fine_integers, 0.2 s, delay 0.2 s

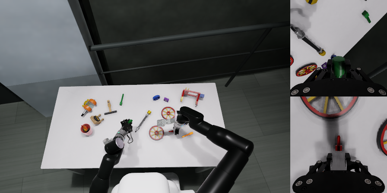R 420 -223 46, 1 5 -100, 100 -10 1, 24. L 456 78 144, 72 -25 -65, 66 55 52, 20. Camera 50 -2 1277, 46 -3 -89, -6 -100 0
41952,-22290,4552,-23034,-20911,-728,2380,45559,7825,14373,11777,19608,2161,2046

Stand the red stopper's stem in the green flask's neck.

41872,-21875,2875,-23658,-20161,-687,2401,45578,7856,14386,11783,19602,2172,400
